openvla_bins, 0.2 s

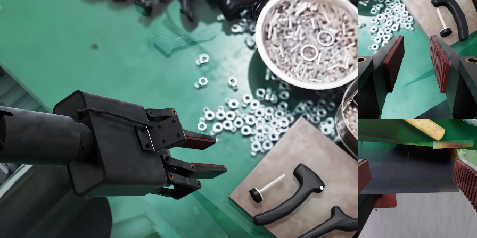R 262 341 627, 2 36 93, 75 61 -26, 86. L 34 45 800, 59 11 80, 30 89 -34, 30. Camera 849, -1 -36 -93

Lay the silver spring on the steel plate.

128 128 128 128 128 128 255 87 117 134 129 144 164 106
